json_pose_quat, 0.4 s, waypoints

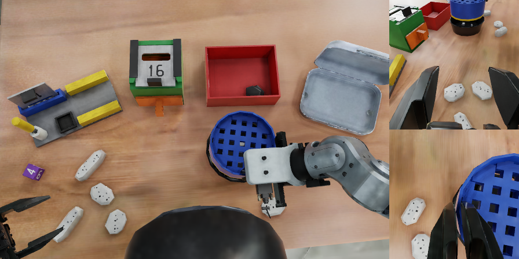R 177 -78 113, -2 63 -78, 100 3 0, 5. L 121 247 142, 39 -87 -29, -92 -39 -7, 49. Camera 113 16 689, 25 -1 -97, -4 -100 0
{"right": {"position": [0.177, -0.078, 0.113], "rotation": [0.238, -0.657, -0.677, -0.231], "gripper": 0.005}, "left": {"position": [0.121, 0.247, 0.142], "rotation": [0.305, 0.661, -0.459, 0.510], "gripper": 0.049}}

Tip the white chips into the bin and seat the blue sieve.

{"right": {"position": [0.181, -0.070, 0.119], "rotation": [0.255, -0.659, -0.665, -0.244], "gripper": 0.000}, "left": {"position": [0.127, 0.239, 0.142], "rotation": [0.298, 0.650, -0.454, 0.531], "gripper": 0.024}}
